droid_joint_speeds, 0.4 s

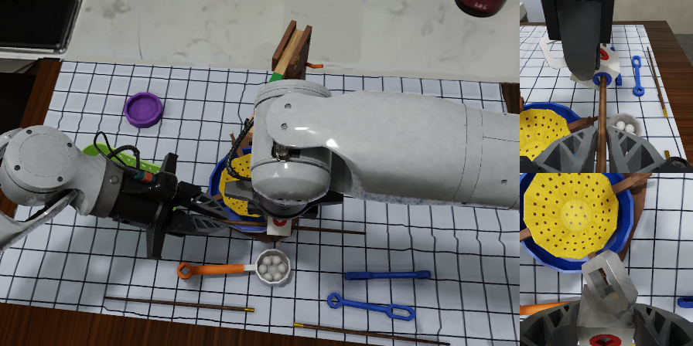R joints 5 -59 -9 -116 176 5 -82, 322 -23 162, 9 1 -100, -1 -100 -1, 34. L joints 63 -21 -45 -116 -39 15 -52, 309 61 154, 0 -84 -55, -100 1 0, 5. Camera 88 -12 806, 42 3 -91, 8 -100 0

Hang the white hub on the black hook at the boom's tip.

[0.00, 0.00, 0.00, 0.00, 0.00, 0.00, 0.00, 1.00, 0.00, -0.01, 0.00, 0.01, 0.00, -0.01, -0.02, 0.62]
